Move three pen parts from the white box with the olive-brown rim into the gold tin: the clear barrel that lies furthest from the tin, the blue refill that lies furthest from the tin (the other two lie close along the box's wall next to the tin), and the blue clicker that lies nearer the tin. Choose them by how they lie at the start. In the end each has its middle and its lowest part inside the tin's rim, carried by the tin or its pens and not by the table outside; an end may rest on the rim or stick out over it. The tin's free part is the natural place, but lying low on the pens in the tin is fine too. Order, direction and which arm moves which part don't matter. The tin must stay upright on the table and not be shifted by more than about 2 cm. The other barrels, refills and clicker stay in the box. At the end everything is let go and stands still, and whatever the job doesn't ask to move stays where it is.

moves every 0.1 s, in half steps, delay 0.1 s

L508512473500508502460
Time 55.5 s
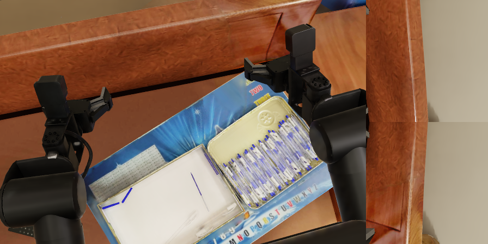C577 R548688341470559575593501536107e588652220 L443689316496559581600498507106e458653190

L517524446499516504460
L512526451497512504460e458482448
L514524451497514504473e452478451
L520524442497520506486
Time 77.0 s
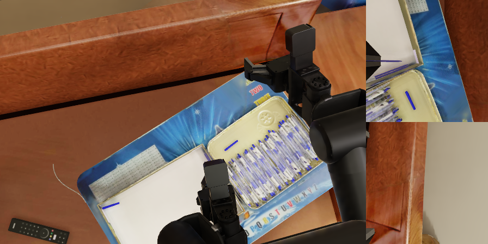C577 R548688341470559575593501536107e588652220 L518719268490584554598500518001e456653189

L530492546502536500500
L530492548504536501500
L530492548504536501500
L528494546502536502500
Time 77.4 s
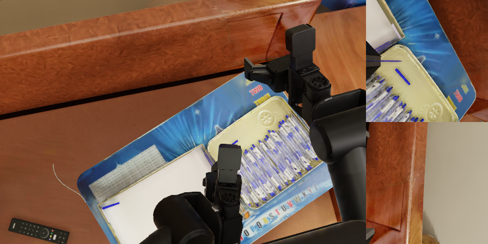C577 R548688341470559575593501536107e588652220 L525718276506583555600499491001e453654201

L528494546502536502500
L532490547502536500500
L532490547502536500500
L532492549502536500500
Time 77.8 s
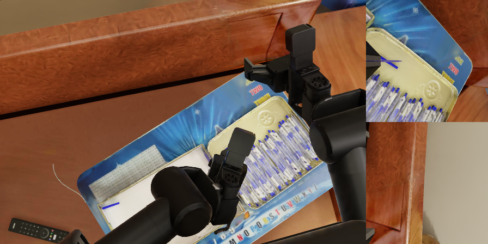C577 R548688341470559575593501536107e588652220 L532718284520583552593500464001e451652214

L532492549502536500500
L532490549502536500500
L532490549502538500500
L532492549504538503500
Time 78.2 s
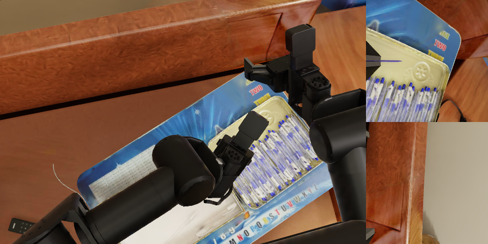C577 R548688341470559575593501536107e588652220 L539717292534583544580498440001e452648229

L530504548504536503500
L530514544504536503500
L514528530504520503500
L504534515502506502500
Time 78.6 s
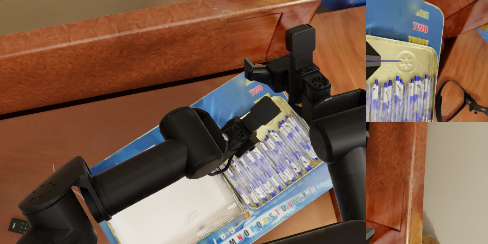C577 R548688341470559575593501536107e588652220 L545719300544583535563500422001e455643242

L502536500
L504526501
L504520501
L504516501
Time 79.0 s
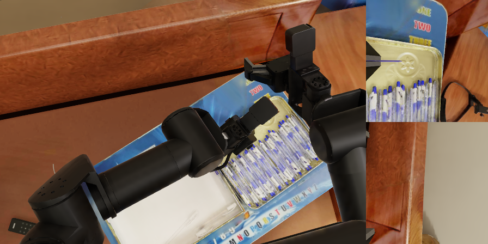C577 R548688341470559575593501536107e588652220 L545726301544583535562500421001e457642243

L506514501500502500500
L506514499
L504512499
L504512499
